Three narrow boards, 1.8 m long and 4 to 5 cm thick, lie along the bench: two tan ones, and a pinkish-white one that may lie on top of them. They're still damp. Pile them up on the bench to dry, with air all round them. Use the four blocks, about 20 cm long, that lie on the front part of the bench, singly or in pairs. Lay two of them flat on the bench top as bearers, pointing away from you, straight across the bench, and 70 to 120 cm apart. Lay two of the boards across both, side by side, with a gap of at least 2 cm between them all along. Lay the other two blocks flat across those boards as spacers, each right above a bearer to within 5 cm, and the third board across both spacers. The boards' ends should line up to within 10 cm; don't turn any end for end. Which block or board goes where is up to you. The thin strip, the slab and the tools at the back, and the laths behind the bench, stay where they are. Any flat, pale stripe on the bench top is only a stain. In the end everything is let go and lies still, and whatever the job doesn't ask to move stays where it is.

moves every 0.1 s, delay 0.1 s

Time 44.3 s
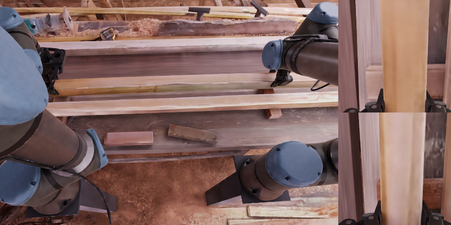C563 R610672375500600500506500400048 L398673362500600499506499400047

R499502501 L500502500
R499502501 L500502500
R499503501 L500503500
R499503500 L500502500
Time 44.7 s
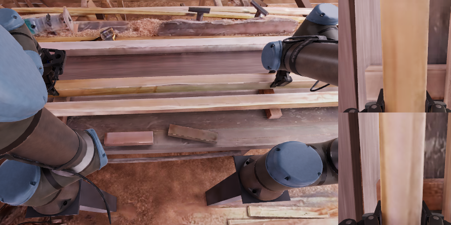C563 R610673375500600500506500400048 L398674362500600499506499400047

R499503500 L500503500
R499502500 L500502500
R499502501 L500502500
hold
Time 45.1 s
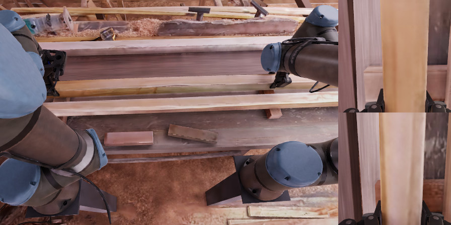C563 R610674374500600500506500400048 L398675362500600499506499400047

hold
hold
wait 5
R499499501500500500540 L500500501501500500540
R499499501500500500540 L500500501501500500540
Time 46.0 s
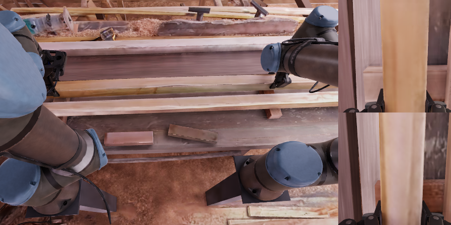C563 R610675375500600500506500400048 L398675362500600499506499400047

R497486500500500500540 L501486500501500500540
R496472499500500500534 L502471498500500500535
R481460489500503500522 L518460489500501500521
R468459480500505500510 L533460480500501500508
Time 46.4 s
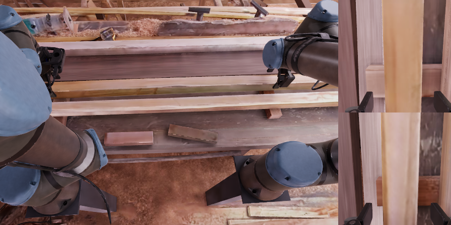C563 R608667374500600499505499400087 L399667361500600500506500400087

R455461472501507500500 L545461472
R455463470500507500500 L545462471
R454465469500507500500 L546463471500501500500
R455464469500507500500 L546464472
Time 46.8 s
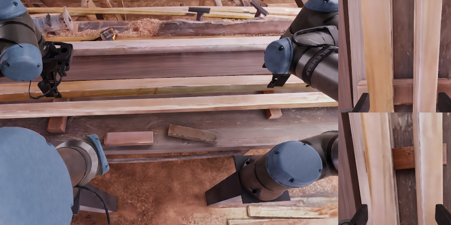C563 R594655365500600500497500400087 L414655352500600500505500400087

R454464470501507500500 L546464471500502500500
R454463470500507500500 L546464471
R454464470500507500500 L547463471
R454463470500507500500 L547463471501501500500
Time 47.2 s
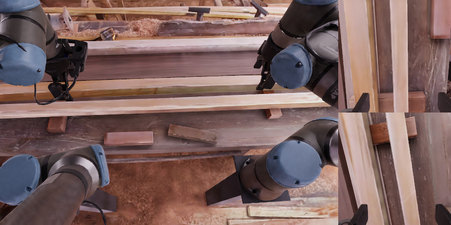C563 R576640352500600500488500401087 L433641340500600499503499400087

R470477481500505500500 L530476481
R487489492 L513490492
hold
hold
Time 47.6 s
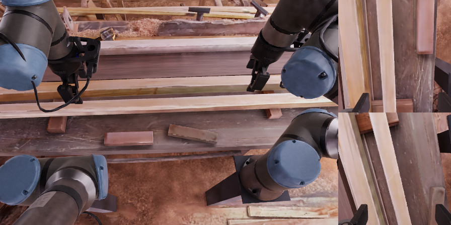C563 R568635347500600500483500401087 L440635335500600500502500400087

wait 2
L504506500
L516520499
L533540495
L548557487
